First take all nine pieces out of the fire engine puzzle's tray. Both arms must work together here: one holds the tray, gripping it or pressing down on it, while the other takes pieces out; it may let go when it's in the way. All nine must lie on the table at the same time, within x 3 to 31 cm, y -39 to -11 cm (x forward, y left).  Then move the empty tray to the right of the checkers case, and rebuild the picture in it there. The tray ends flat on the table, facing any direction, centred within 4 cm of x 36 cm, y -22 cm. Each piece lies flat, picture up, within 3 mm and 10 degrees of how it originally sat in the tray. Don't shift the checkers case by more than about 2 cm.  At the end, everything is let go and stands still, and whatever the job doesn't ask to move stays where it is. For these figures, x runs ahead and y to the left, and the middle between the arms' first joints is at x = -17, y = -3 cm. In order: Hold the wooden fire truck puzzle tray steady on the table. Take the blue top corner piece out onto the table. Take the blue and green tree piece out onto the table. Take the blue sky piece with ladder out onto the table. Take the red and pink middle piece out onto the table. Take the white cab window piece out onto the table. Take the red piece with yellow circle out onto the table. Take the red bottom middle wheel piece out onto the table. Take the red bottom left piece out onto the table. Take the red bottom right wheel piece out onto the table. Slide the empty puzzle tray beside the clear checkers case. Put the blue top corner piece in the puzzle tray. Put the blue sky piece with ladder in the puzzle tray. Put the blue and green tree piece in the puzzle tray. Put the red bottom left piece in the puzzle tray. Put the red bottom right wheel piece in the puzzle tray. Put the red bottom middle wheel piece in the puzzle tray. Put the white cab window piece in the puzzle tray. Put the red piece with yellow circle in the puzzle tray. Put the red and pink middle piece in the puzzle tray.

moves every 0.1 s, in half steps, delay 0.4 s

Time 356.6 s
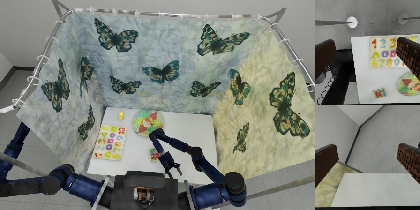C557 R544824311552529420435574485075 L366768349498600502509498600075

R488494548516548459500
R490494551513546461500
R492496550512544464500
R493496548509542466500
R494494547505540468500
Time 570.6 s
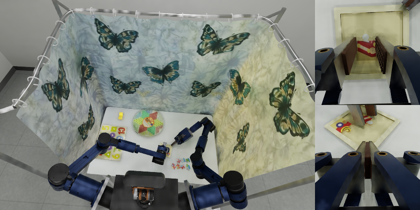C557 R539847380431564466456499590000 L523849372508594533597500476025

L500502500
L500504500
L499504498
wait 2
L500502500500500500495
L500500500500500500495
L500500500500500500495
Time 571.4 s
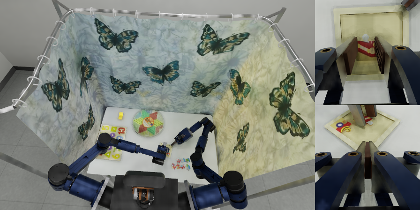C557 R539847380431564466456499590000 L523849372508594534597500476024

L500502500500500500508
hold
hold
hold
hold
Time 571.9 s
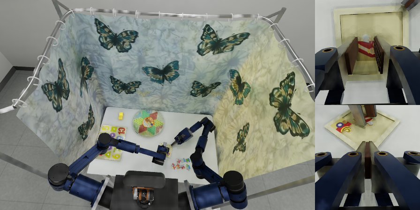C557 R539847380431564466456499590000 L523849372508594534597500475022

hold
L500500500500500500500
hold
hold
hold
L501494502
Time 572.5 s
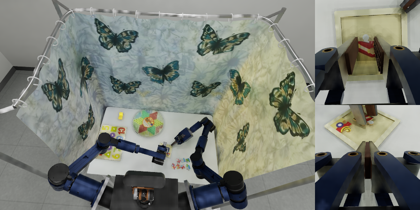C557 R539847380431564466456499590000 L523848373509593535597500475022

L500490500
L500480500
L500474500
L499470503
L499480503
L501492502
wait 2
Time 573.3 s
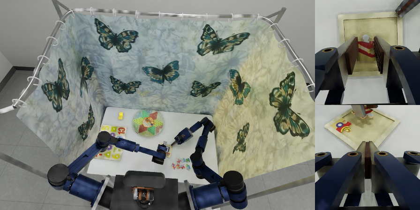C557 R539847380431564466456499590000 L523844372509593534597500475022

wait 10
L501500497500504500500
L505504490498512501500
L512506478497522502500
L517506468497534502500
L519508459497542502500
L519508452497546502500
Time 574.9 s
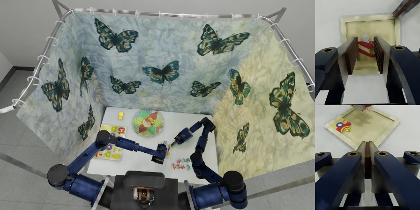C557 R539847380431564466456499590000 L523842372509593534596500473022

L519508445497552502500
L520506442497554499500
L520504442499552498500
L517502441499552498500
L515500443501550497500
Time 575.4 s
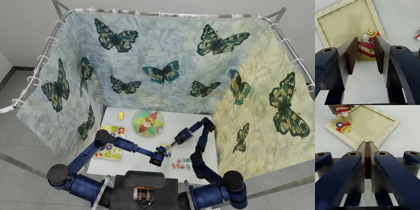C557 R539847380431564466456499590000 L528844361518595526579502439022

L512498449501542497500
L511498457501534497500
L508498469501526497500
L504500481501516497500
L500500493
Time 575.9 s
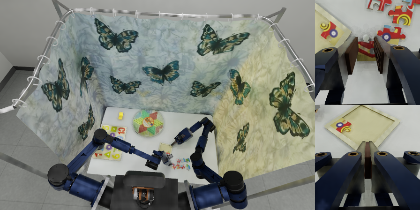C557 R539847380431564466456499590000 L533844346530594514541501409022

hold
hold
hold
hold
hold
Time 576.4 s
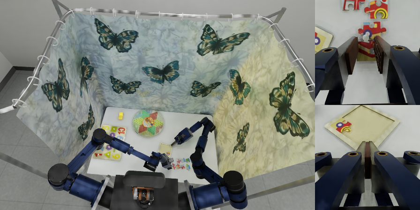C557 R539847380431564466456499590000 L534844340533594509526500403022

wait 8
L500508500
L500516500
L500518500
L500516500
L500510500
L499508498
L500510500
L500506500500500500517
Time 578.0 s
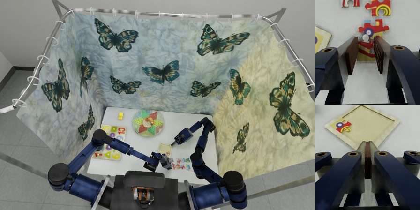C557 R539847380431564466456499590000 L534847340533594509526500403022

L501502497500500500517
L500500500500500500512
hold
hold
hold
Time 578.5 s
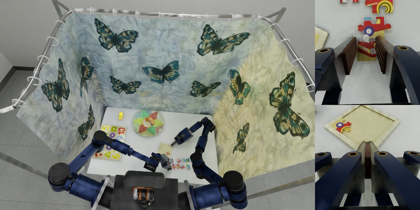C557 R539847380431564466456499590000 L534849340533594509526500403031

hold
L500494500
L502488499
L500480500
L500472500
L501474502
L501488502
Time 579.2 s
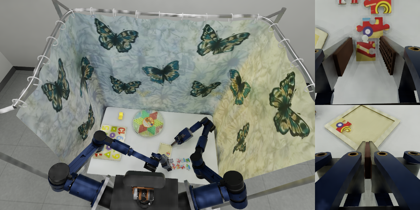C557 R539847380431564466456499590000 L534848340533594509525500403037

hold
hold
hold
hold
hold
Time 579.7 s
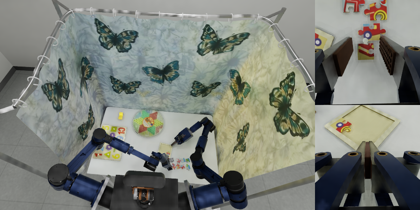C557 R539847380431564466456499590000 L535843340534594509525501403037

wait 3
L499500503498496501500
L498502511499488503500
L498506523499476503500
L496508531498466504500
L493508538499460506500
L493508540502454506500
L492508543500448504500
L489506543502446503500
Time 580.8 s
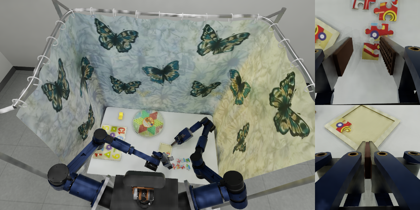C557 R539847380431564466456499590000 L534844344530594512539500408037

L487504542504446502500
L486500538506448501500
L484498534506450501500
L487498528504456500500
L488498522504464500500
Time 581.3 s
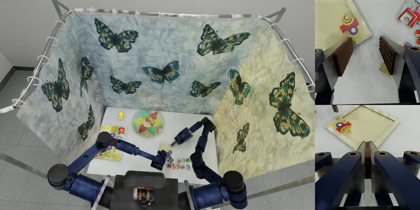C557 R539847380431564466456499590000 L531846355517595524577502436037

L489498516504474500500
L495498508502486499500
hold
hold
hold
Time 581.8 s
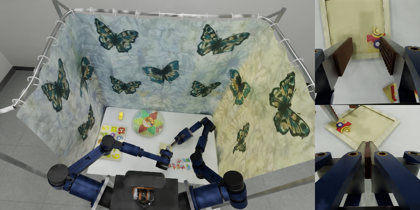C557 R539847380431564466456499590000 L527846363505594533596504473037

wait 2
L500510504
L501518509
L500516504
L501510502
L493504507
L484502513
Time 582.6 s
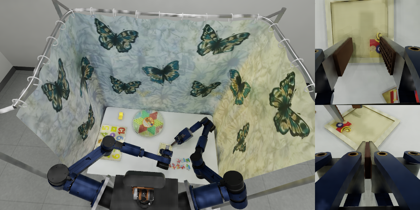C557 R539847380431564466456499590000 L526847365504594534597504477037

L481500515
L481500515
L488500510
L488500508
L487500509
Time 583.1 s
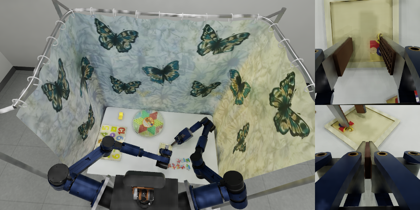C557 R539847380431564466456499590000 L525848367504594534597504477037

L488502510
L493498507
L497492502
L504494500
L509496496501500497500
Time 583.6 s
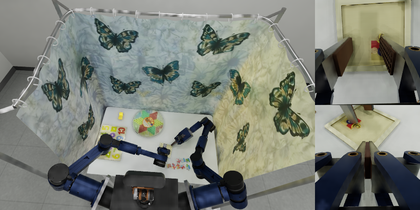C557 R539847380431564466456499590000 L522849369504594534597504477038

L509498496
L508498497
L508498497499500498500
L508500497
L506500498
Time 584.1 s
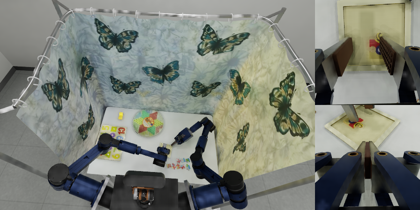C557 R539847380431564466456499590000 L522848369505594534597504477038

L506498498501500497500
L505498497
L503500498
L504500500
L506500498
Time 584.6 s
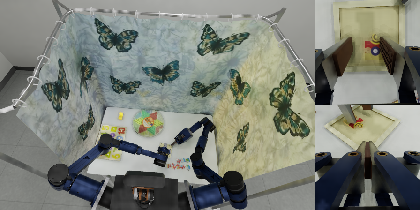C557 R539847380431564466456499590000 L524847369506594534597502477038

L506500498
L503498498499500498500
L503498498
L504500500
hold
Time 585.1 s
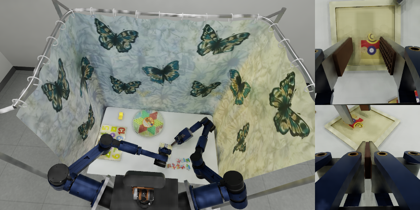C557 R539847380431564466456499590000 L525847368507594534597501477038

hold
L500504500
L500504500
hold
hold
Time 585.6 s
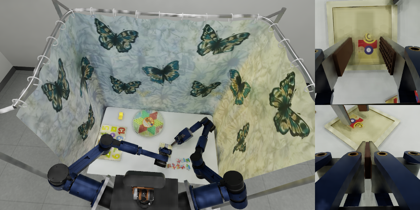C557 R539847380431564466456499590000 L526847368507594534597501477038

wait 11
L502502499499502498500
L503504501499504498500
L503504501500506500500
hold
L500502500
L500504500
